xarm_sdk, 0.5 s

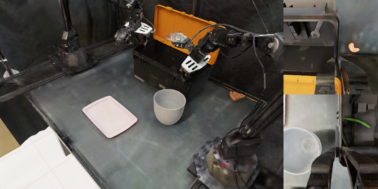R 159 -167 148, -2 40 -92, 100 3 0, 11. L 234 146 168, 33 3 -95, -4 100 2, 5. Camera -435 -523 610, 54 55 -63, 72 -70 0
right.set_servo_cartesian([158.8, -167.4, 147.7, -179.8, -23.8, 91.7])
right.set_gripper_position(155)
left.set_servo_cartesian([234.0, 146.2, 167.9, 179.1, 19.0, -178.0])
left.set_gripper_position(71)

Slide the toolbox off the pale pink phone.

right.set_servo_cartesian([151.7, -223.9, 145.9, -179.8, -24.4, 91.4])
right.set_gripper_position(0)
left.set_servo_cartesian([228.9, 90.6, 174.2, 177.3, 18.9, -178.6])
left.set_gripper_position(0)
